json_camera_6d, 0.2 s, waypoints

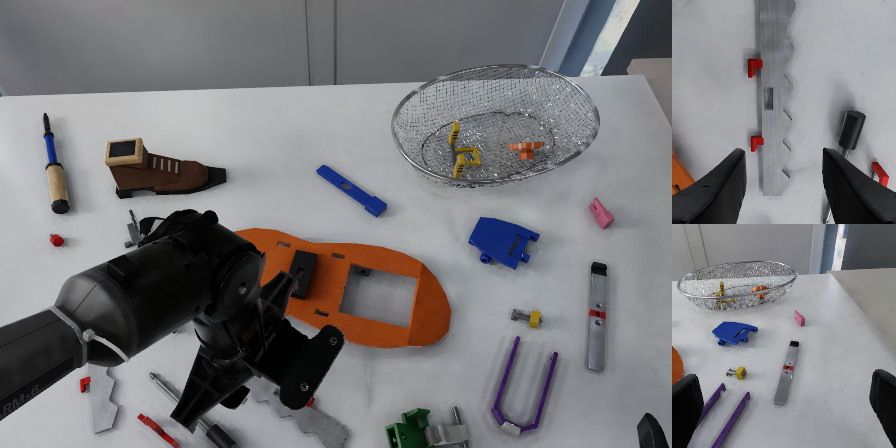R 305 170 440, 7 -65 76, 100 4 -6, 100. L -87 153 567, 2 56 83, -53 71 -47, 47. Camera 643, 0 -56 -83
{"right": {"position": [0.305, 0.170, 0.440], "rotation": [-0.003, -0.761, -0.649, 0.997, 0.045, -0.057], "gripper": 0.100}, "left": {"position": [-0.087, 0.153, 0.567], "rotation": [0.849, 0.428, -0.310, -0.528, 0.707, -0.470], "gripper": 0.047}}

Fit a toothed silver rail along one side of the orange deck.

{"right": {"position": [0.305, 0.170, 0.440], "rotation": [-0.003, -0.761, -0.649, 0.997, 0.045, -0.057], "gripper": 0.100}, "left": {"position": [-0.081, 0.168, 0.591], "rotation": [0.832, 0.448, -0.328, -0.554, 0.689, -0.467], "gripper": 0.046}}
